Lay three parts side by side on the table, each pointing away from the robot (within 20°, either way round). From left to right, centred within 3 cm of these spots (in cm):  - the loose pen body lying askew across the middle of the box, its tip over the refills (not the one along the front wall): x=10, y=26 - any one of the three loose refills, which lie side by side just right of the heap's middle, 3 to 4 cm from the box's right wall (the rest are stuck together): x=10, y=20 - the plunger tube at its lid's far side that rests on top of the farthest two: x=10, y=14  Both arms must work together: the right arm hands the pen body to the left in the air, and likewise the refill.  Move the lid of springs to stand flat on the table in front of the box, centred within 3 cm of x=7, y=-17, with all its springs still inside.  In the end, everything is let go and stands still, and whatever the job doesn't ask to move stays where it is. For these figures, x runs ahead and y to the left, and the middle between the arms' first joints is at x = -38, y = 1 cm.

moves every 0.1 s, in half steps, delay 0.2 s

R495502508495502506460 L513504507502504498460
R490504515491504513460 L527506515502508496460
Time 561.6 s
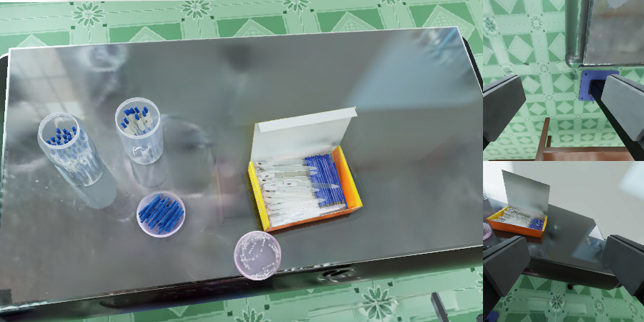C568 R611674267490536593593470521077e626645136 L393675263501600499599499512078e396653218

R474506536483510526460 L557514528507518495460
R465512551474514538477 L582520543511526491466
R451510569469520547489e539584647 L605528553513532489479
R448510579464528553500e494592674 L618530560515536489493
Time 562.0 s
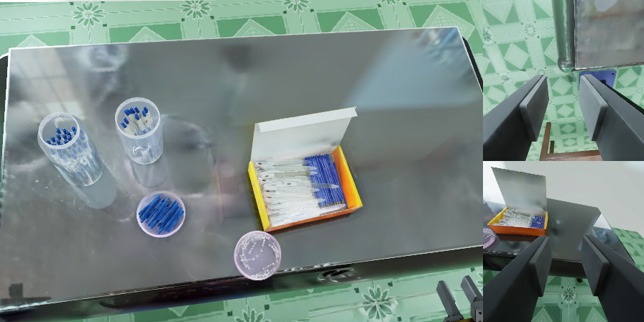C568 R607678273491548587598492515024e629653148 L404678270506600505600494500015e399654219

R447506587465534551500 L622532561517538490500
R445508587463538550500 L623532559519538492500
R443508587461542548500 L623532559519538492500
R443508587461546544500 L622530561519538492500
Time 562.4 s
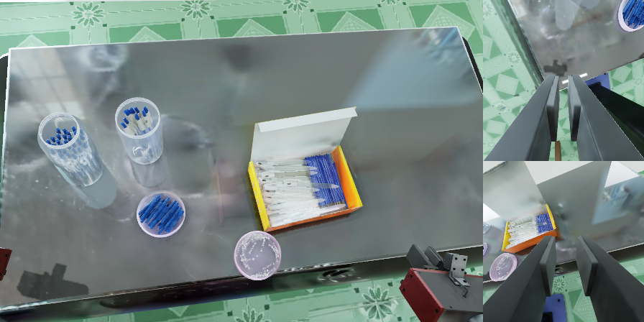C568 R596684290489572568592533480021e620667186 L433685285517597517594489468008e406654220

R443508587462548540500 L620530561521536494500
R445512583460550538500 L620530561522534496500
R448516575463550532500 L620530561522534496500
R451520569463550526500 L620530561522534496500
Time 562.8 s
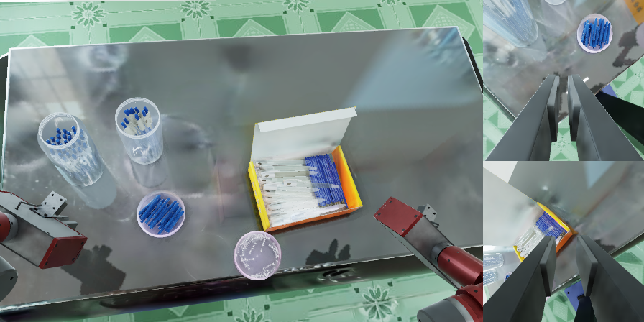C568 R587689304488586550568543441021e603666213 L456691297526593525583491445008e413652223

R453534564457558524500 L599540552518526500500
R453544564454564521500 L578548542514520501500
R461542550460554516500 L549552529506510501500
R470536539467544509500 L528554519
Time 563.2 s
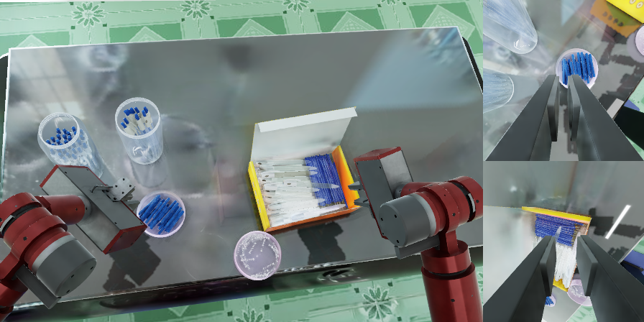C568 R577698317488596525526527407021e593653235 L477700309533589532570500429008e420647227

R481526524479530504500 L515538512
R490512517488518501500 L510522505
R495506508494508501500 L506510503
R500496504
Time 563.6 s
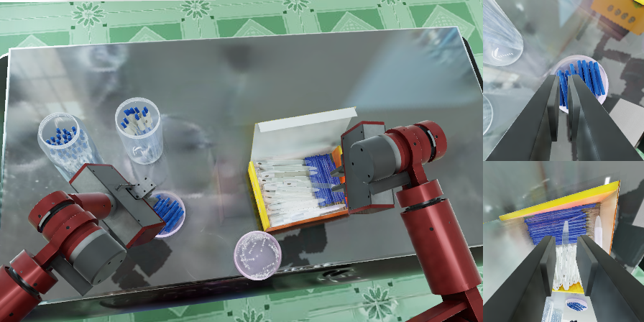C568 R572704322488599510502511401021e590642248 L481709312533589532570500428008e425644229

hold
hold
hold
R496520502 L501518508
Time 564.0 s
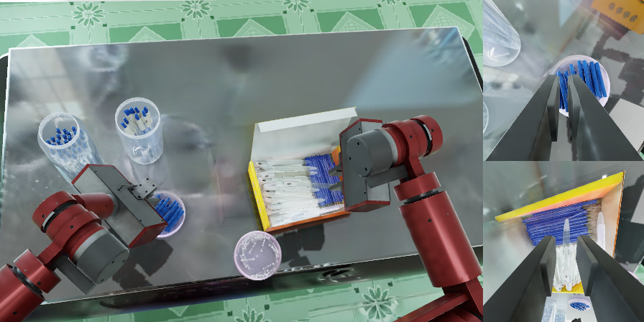C568 R572704323488599510501510401021e590640249 L481709312533589532570500428008e426642230

R492538503 L502536516500496500500
R494540501500502500500 L505532515
R496534502 L507522511
R498530500 L505516507
R502526498 L506514505
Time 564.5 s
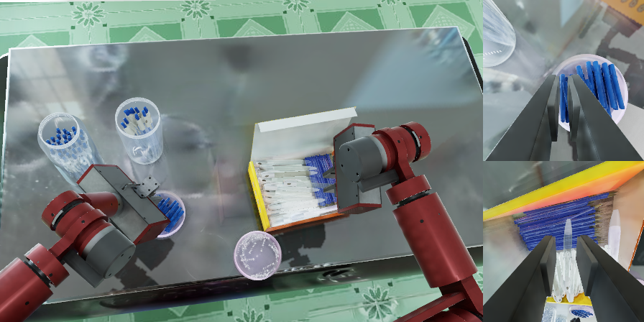C568 R571712323488599511501511401021e590640249 L482716315533589533571500429008e429638232

R502514500 L504508502
hold
R500498500500500500495 L500500500500500500495
R500498500500500500495 L500500500500500500495
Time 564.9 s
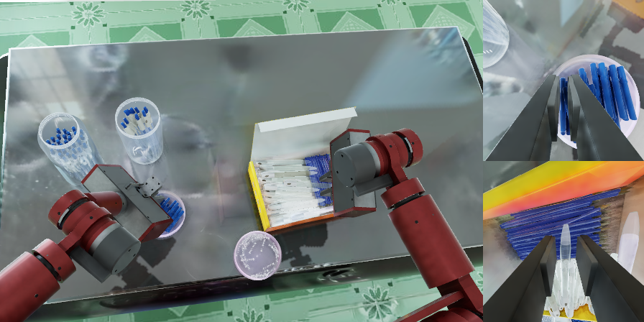C568 R571715323488599511501511401021e590640249 L483717315533589533571500429008e431635234

R500500500500500500495
R500500500500500500495
R500500500500500500495
R500500500500500500495 L500500500500500500508
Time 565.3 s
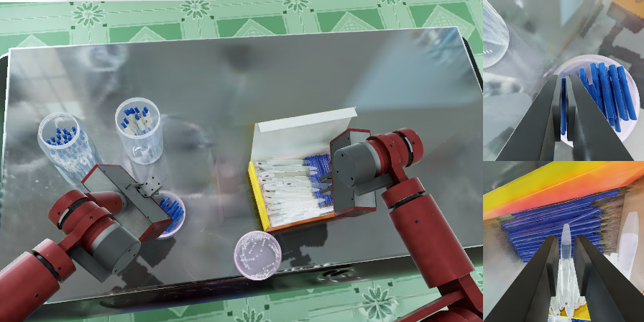C568 R571715323488599511501511401013e590640249 L483717315533589533571500429004e431635234

R500500500500500500495
R500500500500500500495
R500500500500500500495
R500500500500500500495
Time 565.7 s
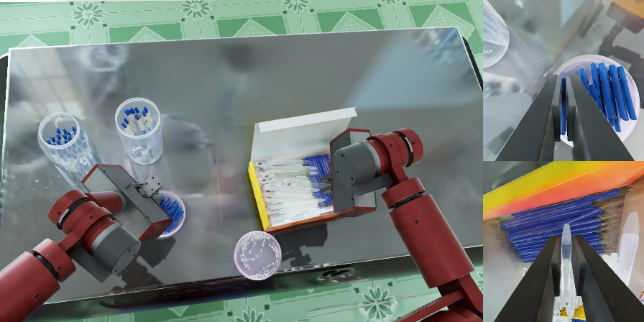C568 R571715323488599511501511401010e590640249 L483717315533589533571500429004e431635234

R500500500500500500508
hold
hold
hold
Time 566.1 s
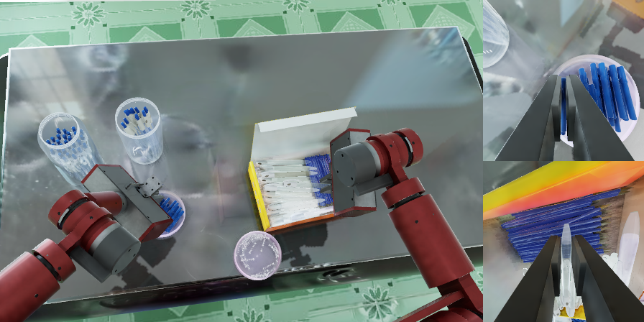C568 R571715323488599511501511401010e590640249 L483717315533589533571500429004e431635234

R500484500 L500482500
R500468500 L500464500
R492444497498504502500 L485462488500478500500
R485428492497508506500 L470462475496458502500
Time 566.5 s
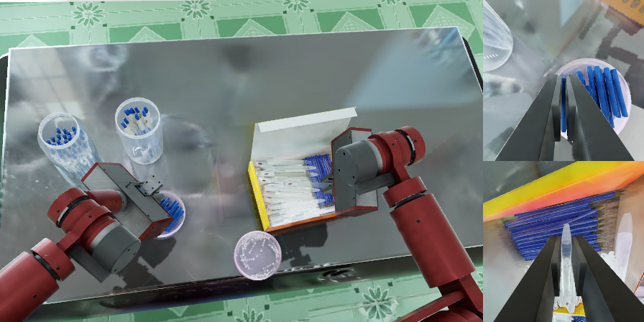C568 R571712323488599510501510401010e590640249 L483713315533589532571500429004e430639231

R449432473490526519500 L455486453496434502500
R419446450479542528500 L443498444498416502500
R402458440473548531500 L446512438502418500500
R396464437470550533500 L453512445506424499500
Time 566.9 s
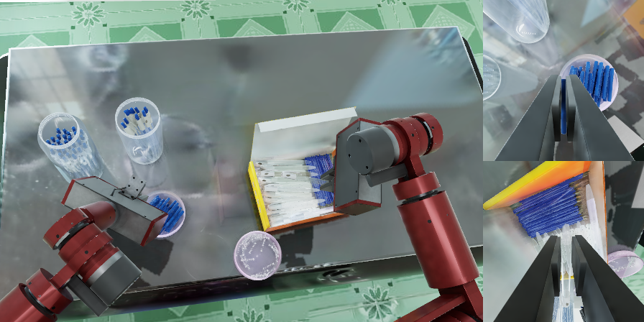C568 R562698317478597504480500402010e586640248 L472708308512590542596501471004e429650221

R398474435467548533500 L472538461504452496500e502528462
R400484436463546530500e475514473 L490560477502478498500e488516483
R400490436459544528500e479514474 L489550491502492502500
R404496434457542524500 L496532496
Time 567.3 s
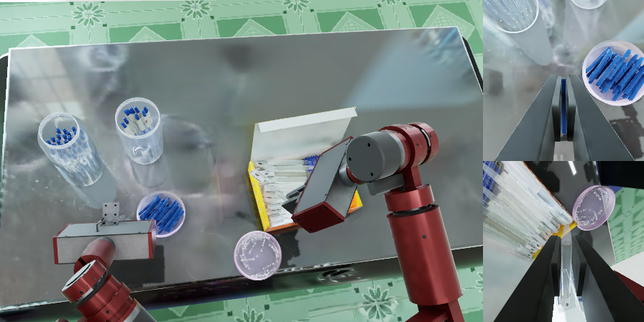C568 R540692304454589493449468420010e579642242 L466715300496588547600500509004e431657211

R402498434453540523500 L498516498
R400498434451538523500 L498504498
R412496441456532520500
R425498448460526516500
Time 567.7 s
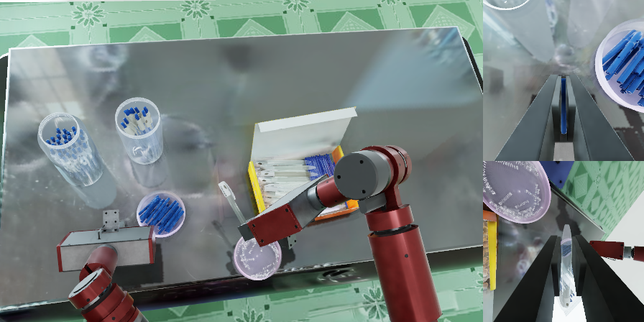C568 R520691290436575482437436456010e574644237 L465719300495588548600500510004e430658211

R449498465473516509500e501512486
R468498477483508506500e511512493 Le491498509
R493506489492504501500 Le491498509
hold
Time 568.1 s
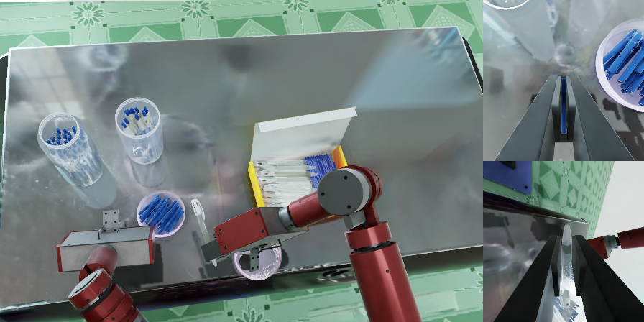C568 R508690282427564477439424479010e571646233 L466719299496588547599500510004e430658211

hold
hold
hold
L500500500498500500516
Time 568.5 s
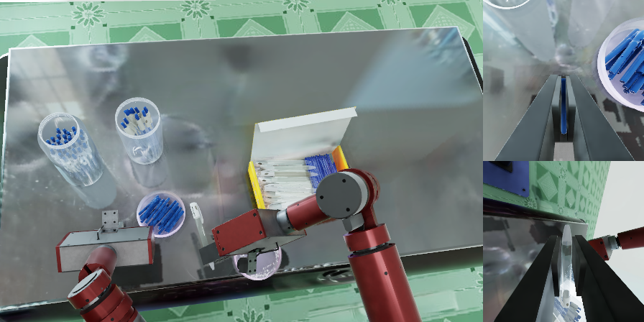C568 R508691282427564476439423481010e571646232 L465719300495588547600500510004e429658211

L500500500500500500516
L500500502500500500505
hold
hold
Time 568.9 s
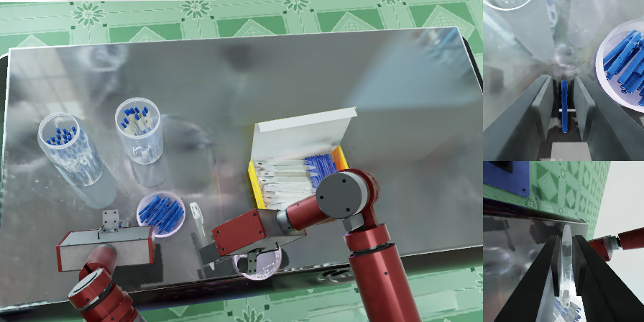C568 R508691282427564476439423481010e571646232 L465719300495588547600500510020e429658211

hold
L500492500
L500484500
L502464500
L504448500500500498500
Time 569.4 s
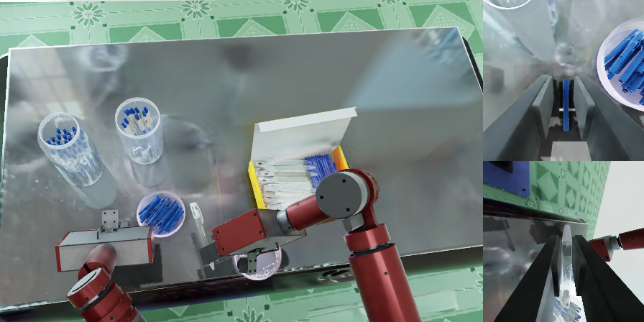C568 R508691282427564476439423481010e571646232 L465717299495588547599500510020e429658212

L528436499498500480500
L551432495494500463500
L569432493487498448500
L583434490484500438500
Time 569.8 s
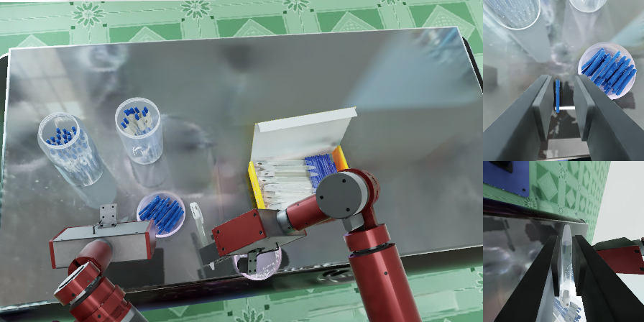C568 R508691282427564476439423481010e571646232 L470705299507589544599487510020e430657212

L585434493480500436500e498488516
L583436490476500437500e496484524
L567442495479500448500
L561450496480502456500
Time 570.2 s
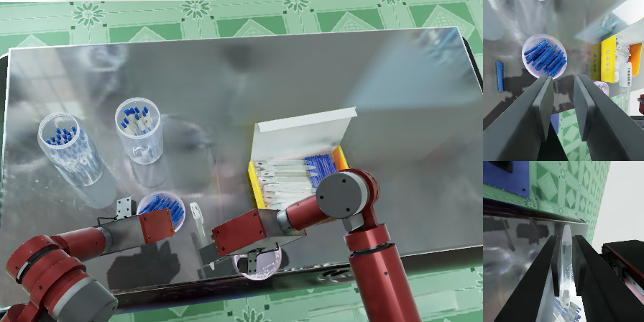C568 R508691282427564476439423481010e571646232 L491690296552580529580442517020e432654214

L540466498487502473500
L524478500492500483500e486492515
L512492499497500492500e483498510
hold
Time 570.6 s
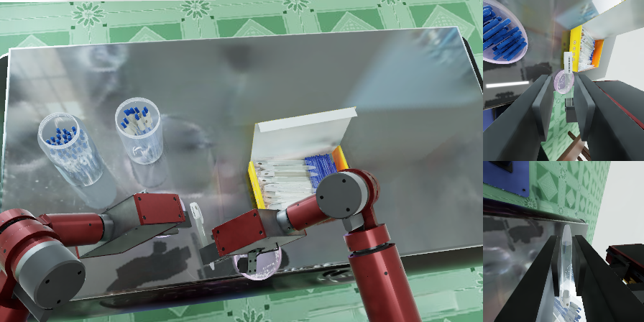C568 R508691282427564476439423481010e571646232 L499684295567571522567429522020e433652217

hold
hold
L516516504
L531534507500502500500
L533536507
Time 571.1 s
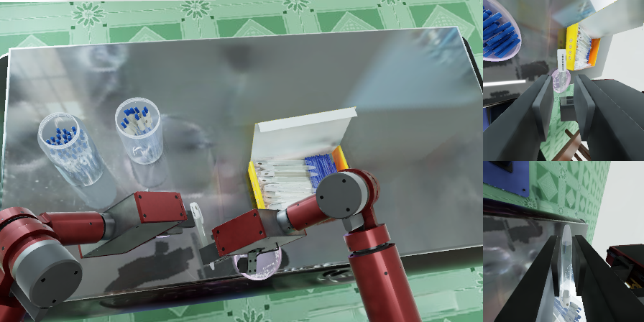C568 R508691282427564476439423481010e571646232 L500685296567570522567429522020e432652218

L529530507
L518514504500500500495e493494511
L506502501500500500495e487498509
L496502502500500502495
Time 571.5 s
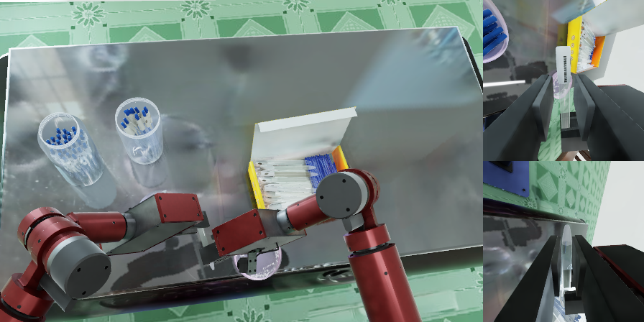C568 R508691282427564476439423481010e571646232 L506691297568570521567429521017e433650219

L498500500500500500495
L500500500500500500495
L500500500500500500495
L500500500500500500495
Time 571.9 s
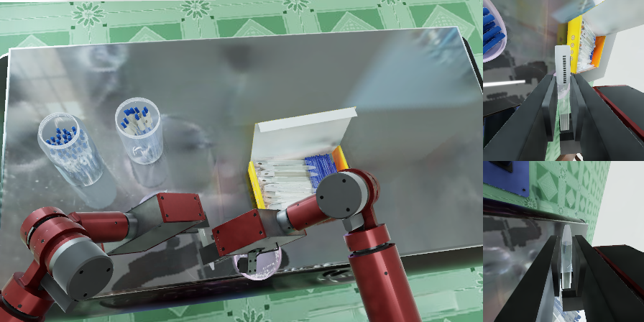C568 R508691282427564476439423481010e571646232 L505691297567571521567429521011e432650220

L500500500500502500495
L500500500500502500495
L500500500500500500507
hold
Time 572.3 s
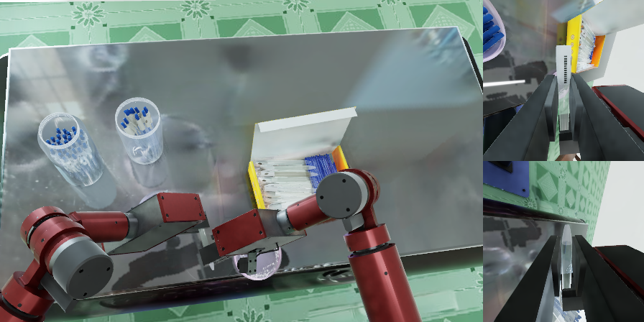C568 R508691282427564476439423481010e571646232 L506691297568571521567429521010e432650220

hold
hold
R500500500500500500514
R500500500500500500511
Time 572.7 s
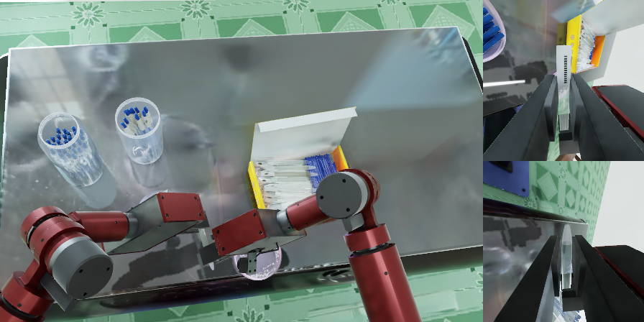C568 R508691282427564476439423481010e571646232 L506691297568570521567429521010e432650220

hold
hold
hold
hold
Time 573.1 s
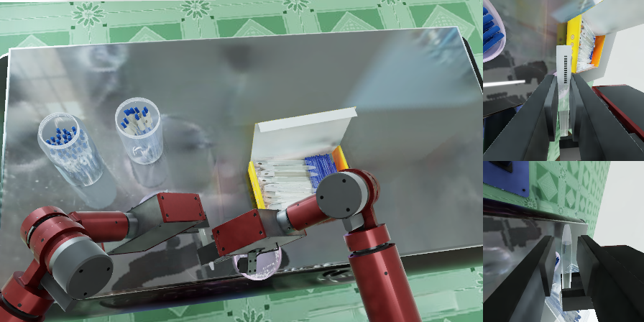C568 R508691282427564476439423481022e572646232 L506691297568571521567429521010e431650220

hold
R506494503 L484504500500500504500
R514488505 L468506501499502510500
R533478515502500498500 L431512503498504518500
R548470521 L401518506497506526500
R580488546507504495495e548508527 L372524509495508534500
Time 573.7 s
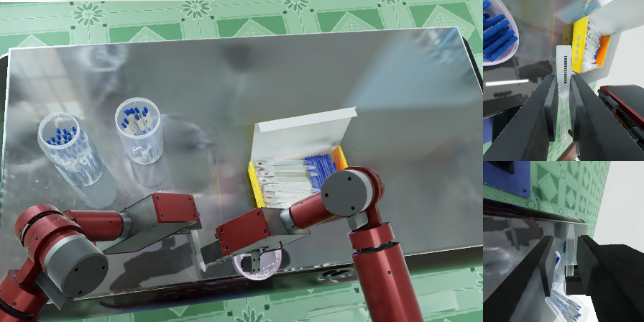C568 R513688283428565476438424480022e575647235 L495694296561577518575437520010e427649223

R608508567513506489495e565508537 L358524510494510536500
R623522575514506483495 L354524511494510538500
R619520574514506483495 L352526509494510538500
R621520577514506485495 L354524509492510535500
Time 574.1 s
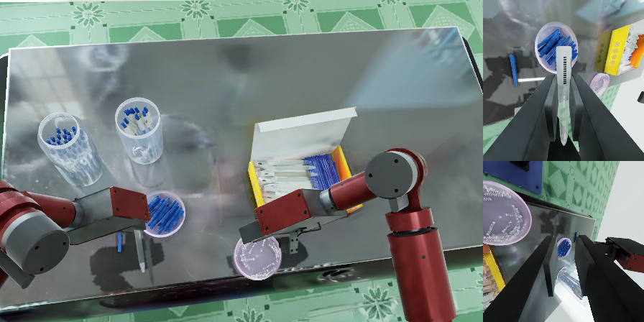C568 R531689294432571483433430476016e583647240 L470699297542590511589457517010e417647227

R621520577514506485495 L354526509492510535500
R621520575514508485500 L385536508493508529500
R619520572514506485500 L411548505494506523500
R599532558509504487500 L454560501497504512500
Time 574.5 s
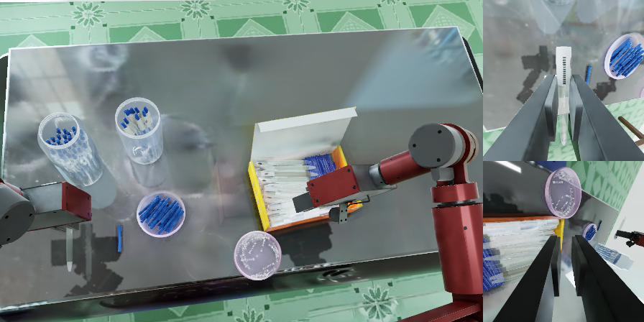C568 R556693310439579493425440473010e595644248 L442705299519598503597481512010e409642232

R576542546507504489500 L486570501
R540562524505502494500 L498554498
R515574508 L500532498
R504562496 L500512498
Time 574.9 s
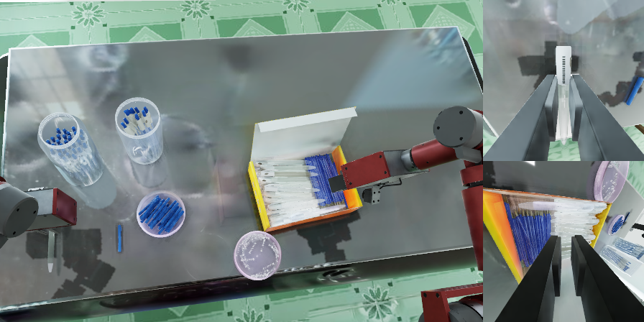C568 R572705320445584500420448471010e605640253 L435719299514599501598486511009e408640233

R502544498
R500522500
hold
hold
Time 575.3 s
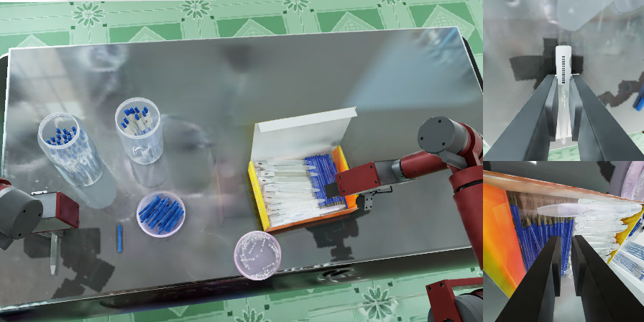C568 R572713320445584500420448471010e606638254 L436719299514599501598486510009e408640233

hold
R500504500 L500500500500500500514
R500510500 L500500500500500500513
R500508500
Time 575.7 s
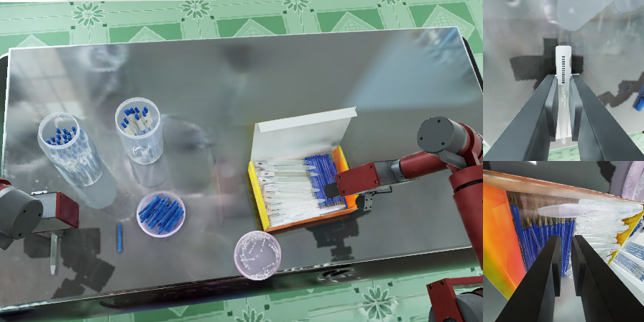C568 R572713320445584500420448471010e607638255 L436719299514599501598486510020e408640233

R500504500
R502504500 L500478500
R504502500 L500456500
R508500503500500498500 L500448502
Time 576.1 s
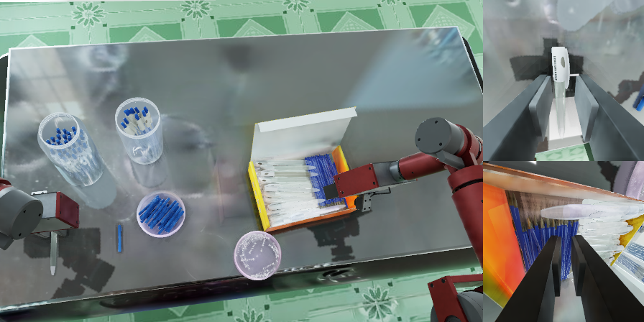C568 R572714320445584500420448471010e607638255 L435716299514599501599486510022e408640233

R510500503500502496500 L500448502
R510500503503502490500 L500470502
R510502501506502484500 L502492504
R502504498503502490500
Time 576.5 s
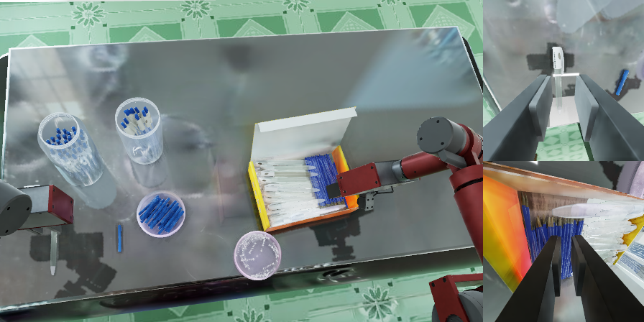C568 R574714321449586501418451471010e607638254 L435708299514599501599486510022e406640233

R496504498
hold
hold
hold
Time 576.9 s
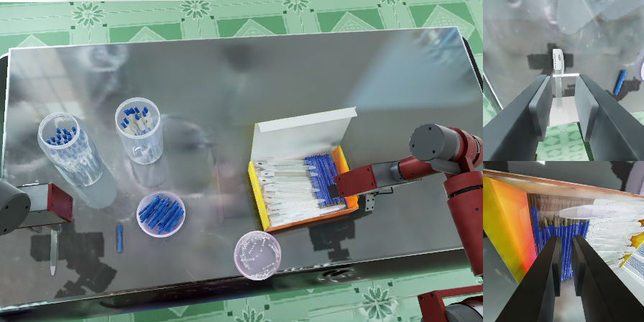C568 R575715321452588503415455471010e603642251 L435708299514599501598486510022e406640234

R498500500504502482500
R498500500510506465500
R490504495512506459500
R488508495512504459500
R488508497512504461500
R492508497510504465500
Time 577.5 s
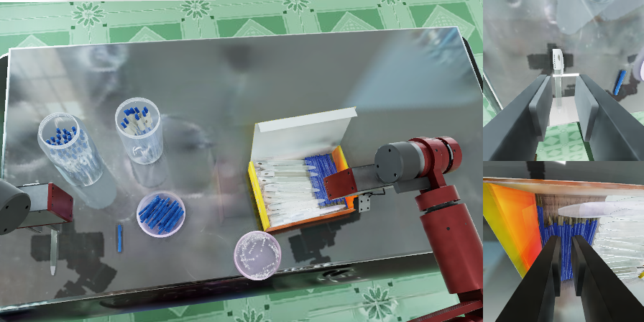C568 R575715321480597512405484474010e596646246 L435708299514599501598486510022e406640234

R494508495504502480500
R494508497
R498504500
hold
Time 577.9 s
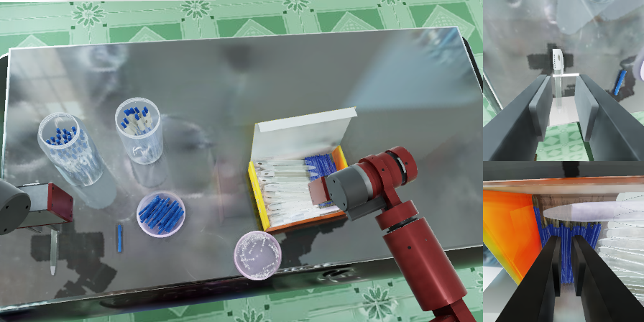C568 R574716321496599517403500476010e590647243 L435708299514599501598486510022e406640234

R500500498500500500495
R500500498500500500495
R500502500500500502496
hold
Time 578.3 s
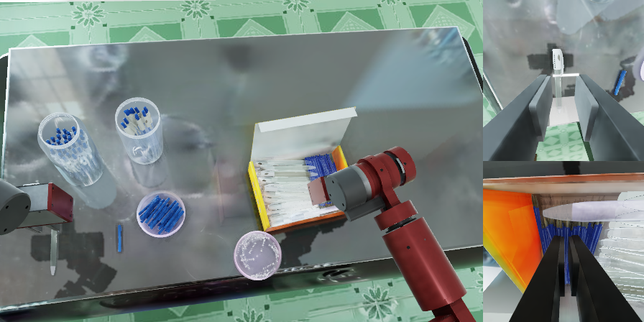C568 R574716321496598517403500475001e590647243 L435708299514599501598486510022e406640234

hold
hold
hold
R500500498500500500508
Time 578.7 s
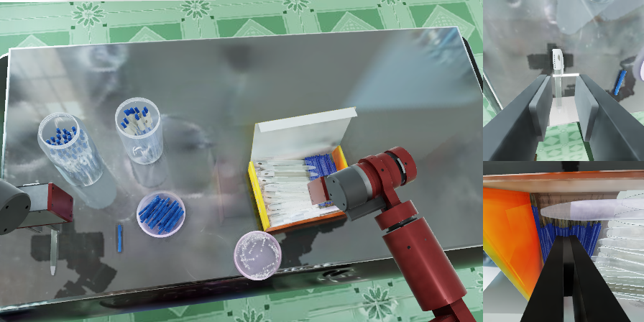C568 R574716321495598517403500476000e590647243 L435708299514599501598486510022e406640234

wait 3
R500496500
R500494500
R500490500
R500488500500498504500
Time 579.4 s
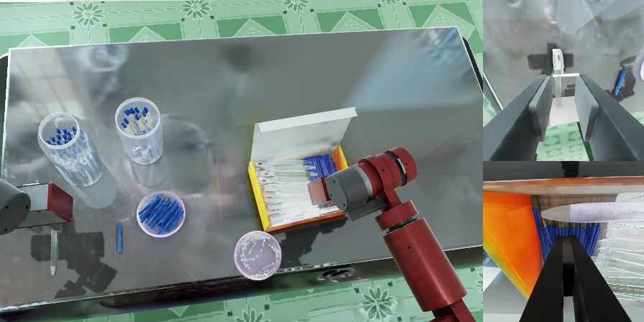C568 R574716321496599517403500476000e591647243 L435708299514599501598486510022e406640234

R498490500494496519500
R498492500490494535500
R500492504490494541500
R502494504488496543500
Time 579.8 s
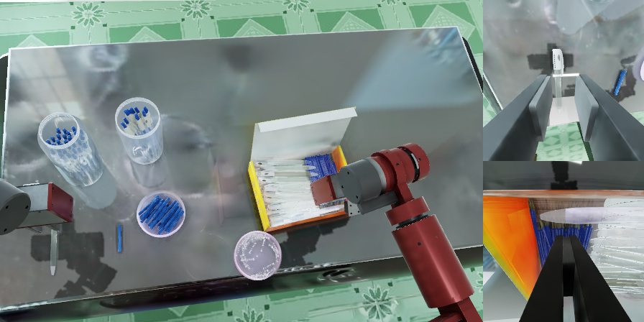C568 R573715320481597512405485472000e594646245 L435708299514599501598486510022e406640234

R504496504490496537500
R504496504493496531500
R504498502494498516500
R504498504
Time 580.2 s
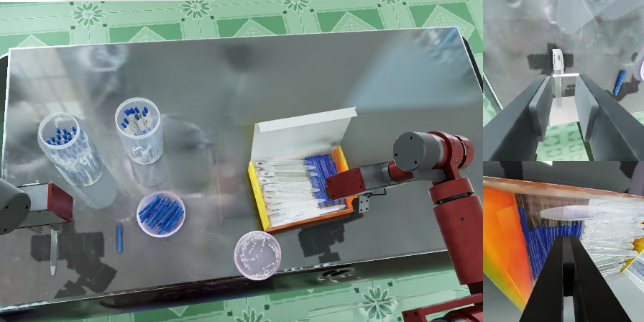C568 R572714320454589503415457470000e602643250 L435708299514599501598486510022e406640234

hold
hold
hold
hold
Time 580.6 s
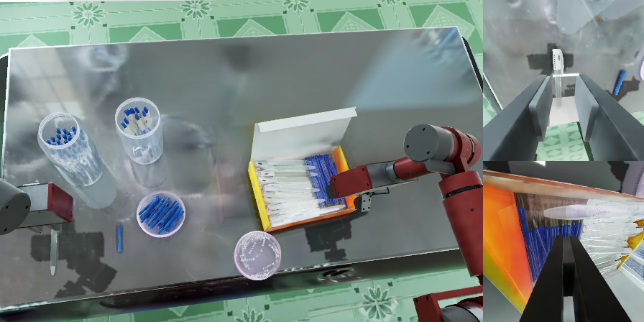C568 R573714320453588502415455471000e604641252 L435708299514599501598486510022e406640234

R500502500
R500504500
R498504500
hold
R500502500
R500502500
hold
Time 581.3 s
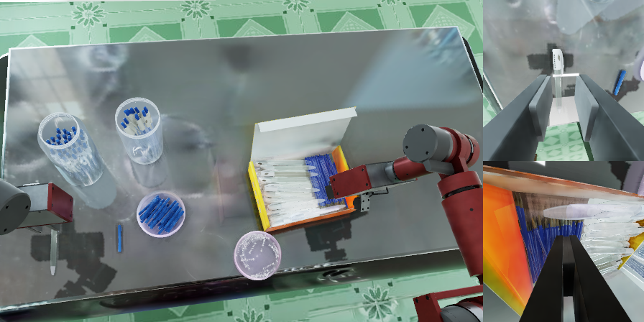C568 R572715320453588502415455471000e604641252 L435708299514599501598486510022e406640234

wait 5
R500502500
hold
hold
hold
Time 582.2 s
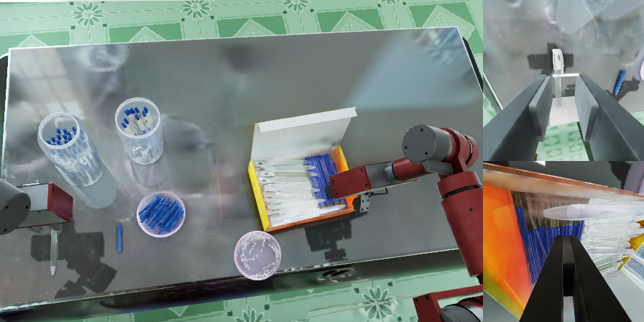C568 R572715320453588502415455471000e604641252 L435708299514599501598486510022e406640234

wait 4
R500502500
R500504500
hold
hold
hold
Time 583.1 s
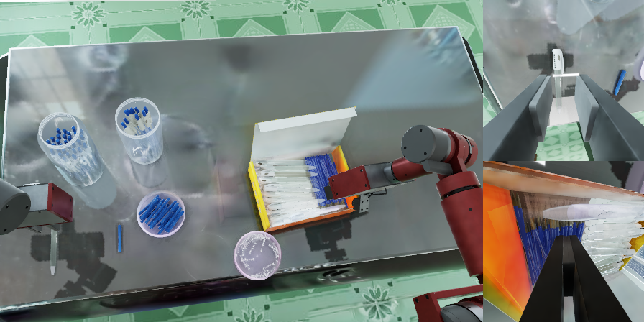C568 R572716320453588502415455471000e604641252 L435708299514599501598486510022e406640234

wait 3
R500500500500500500514
R500500500500500500507
hold
R500500500
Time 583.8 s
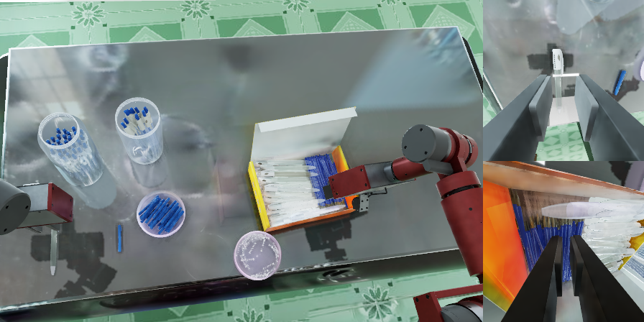C568 R572715320452588502416455471007e604641252 L435708299514599501598486510022e406640234

hold
hold
hold
R498496498500500504500
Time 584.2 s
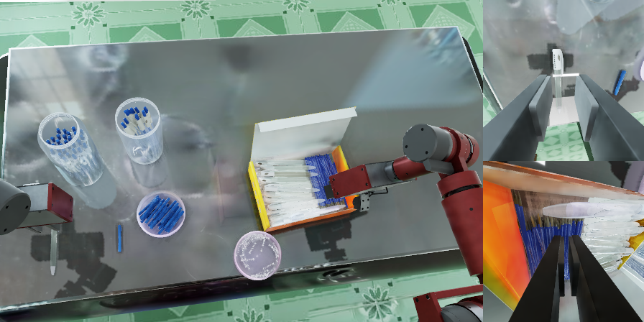C568 R572715320453588502415455471004e604641252 L435708299514599501598486510022e406640234

R500494498
R502494500499500506505
R502496500497500510505
R504498500497500510500
